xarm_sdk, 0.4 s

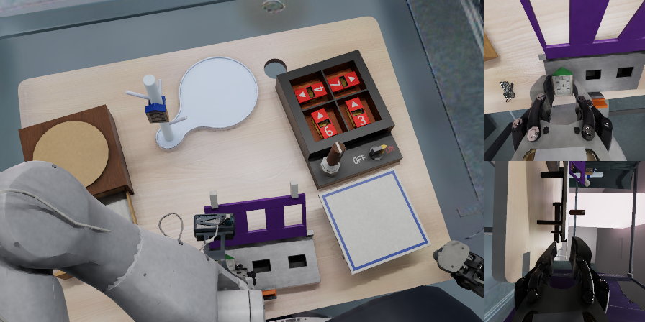R 202 -349 63, 73 68 -7, 5 5 100, 23. L 254 41 67, 40 -5 -92, -13 -99 0, 36. Camera 128 39 1029, 32 -7 -95, -21 -98 0
right.set_servo_cartesian([201.8, -349.0, 63.1, 94.0, 0.0, 132.8])
right.set_gripper_position(158)
left.set_servo_cartesian([253.5, 41.5, 66.9, -179.8, -23.5, -7.8])
left.set_gripper_position(241)

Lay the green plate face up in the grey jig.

right.set_servo_cartesian([202.0, -348.9, 63.0, 93.9, -0.1, 132.8])
right.set_gripper_position(163)
left.set_servo_cartesian([250.2, 43.0, 64.9, -179.7, -22.7, -7.9])
left.set_gripper_position(0)
